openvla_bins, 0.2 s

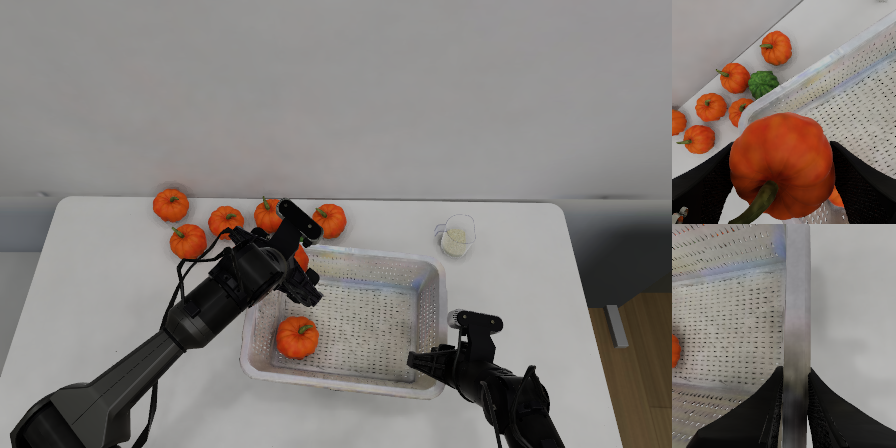R 171 214 830, -22 -1 98, 95 24 22, 14. L -80 62 817, 11 2 99, 78 62 -10, 73. Camera 1002, 2 -50 -87

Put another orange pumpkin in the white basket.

128 128 128 128 128 128 0 135 138 145 122 123 135 81
